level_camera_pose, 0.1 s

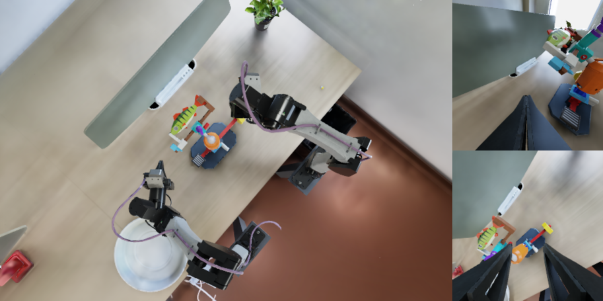R 39 864 240, -36 86 37, 93 35 9, 47. L -241 1000 50, 2 25 97, 100 -2 -2, 0. Camera 1176, 0 100 10, 100 0 0
R510716310464586537593535509047 L440750262502525597600498498000

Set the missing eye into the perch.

R515717315461585535590543496046 L436744267504519598600500496000
